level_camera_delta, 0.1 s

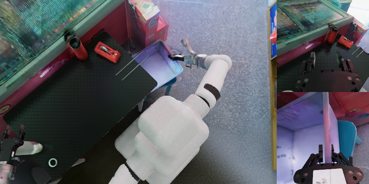R 231 1519 633, -68 60 41, 73 50 47, 13. L -477 891 68, -1 29 96, 98 -20 7, 47. Camera 1316, 0 97 24, 100 0 0

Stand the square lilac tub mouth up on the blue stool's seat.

R499500500500500500487 L500500500500500500501
